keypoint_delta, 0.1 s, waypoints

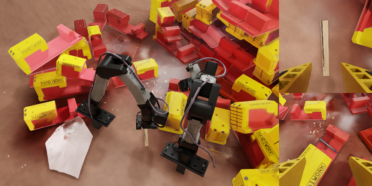R 262 862 879, -29 66 70, 93 1 37, 79. L 39 1034 714, 1 97 23, 100 -1 2, 51. Camera 1110, 0 73 68, 100 0 0

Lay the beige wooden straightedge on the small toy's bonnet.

R500500500498501499506500501 L500507504489500508499498505
